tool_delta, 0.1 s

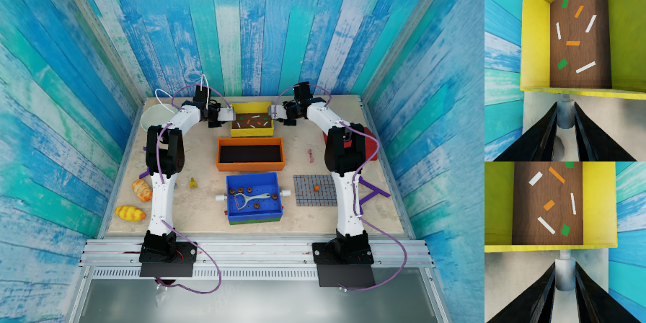R 148 794 686, -48 76 44, -1 -50 87, 22. L -96 796 683, 50 75 43, 1 49 -87, 22. Camera 852, -2 87 49, 100 2 0

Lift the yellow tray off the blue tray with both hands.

R491495511499502499478 L498501512501500501478
